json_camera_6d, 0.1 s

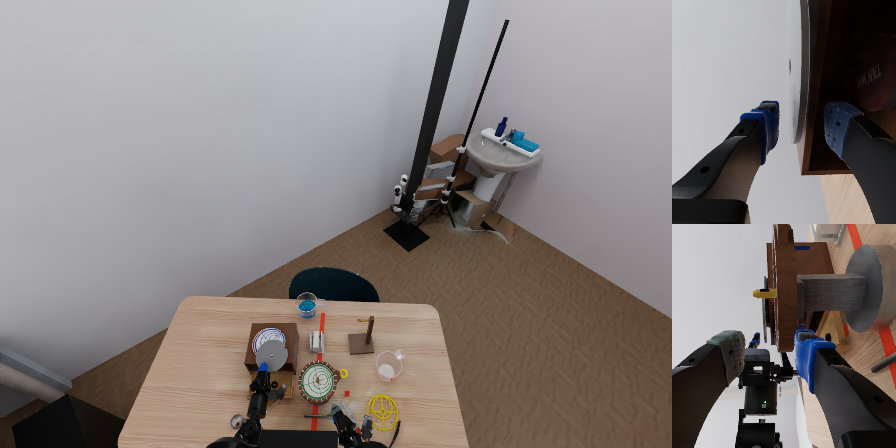R -3 593 934, -51 -56 66, 3 75 66, 35. L -244 498 1015, -1 -66 75, 0 75 66, 31. Camera 1204, 1 -71 -71
{"right": {"position": [-0.003, 0.593, 0.934], "rotation": [0.862, -0.358, 0.360, 0.033, 0.748, 0.663], "gripper": 0.035}, "left": {"position": [-0.244, 0.498, 1.015], "rotation": [1.000, -0.009, 0.004, 0.004, 0.747, 0.664], "gripper": 0.031}}

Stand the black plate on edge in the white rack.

{"right": {"position": [-0.003, 0.593, 0.934], "rotation": [0.861, -0.358, 0.361, 0.034, 0.749, 0.662], "gripper": 0.036}, "left": {"position": [-0.241, 0.505, 1.009], "rotation": [1.000, -0.010, 0.002, 0.006, 0.744, 0.668], "gripper": 0.030}}
